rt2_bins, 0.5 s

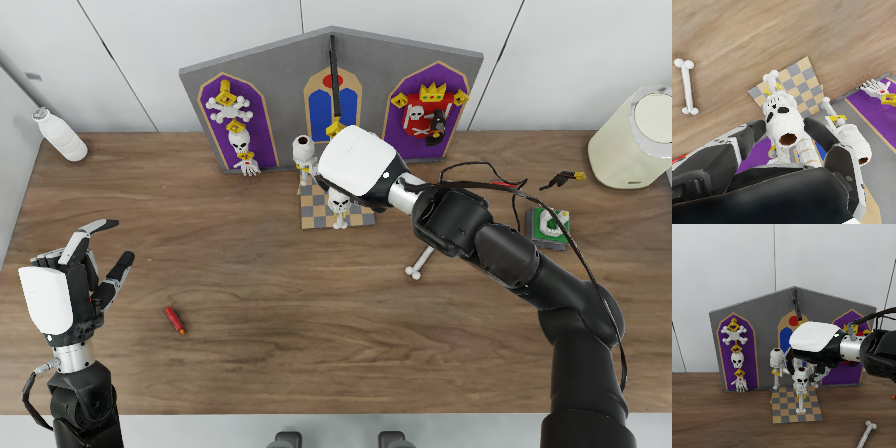R 491 -8 207, 28 4 -96, 41 90 15, 35, tips -10 127 179, -7 183 173, -12 129 110, -34 125 105, -51 127 109. L 398 318 232, 75 -58 -32, 45 9 89, 49, tips 56 120 171, 51 191 164, 41 131 105, 62 128 97, 78 128 96. Camera 149 0 849, 41 0 -91, -1 -100 0

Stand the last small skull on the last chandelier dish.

0 131 127 127 129 123 128 255 128 128 128 128 128 128 128 128 128 128 128 128 128 128 128 128 128 128 128 128 128 114 128 128 128 128 128 128 128 128 128 128 128 128 128 128 128
